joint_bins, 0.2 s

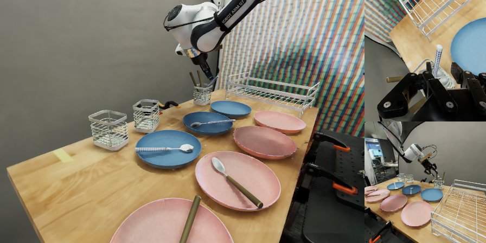R joints 4 46 -2 -80 -49 112 -20, 711 -137 167, -3 -72 -69, -75 47 -47, 38. Camera 230 630 319, 59 -69 -42, -75 -66 3

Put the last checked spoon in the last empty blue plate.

129 128 127 128 129 128 128 114
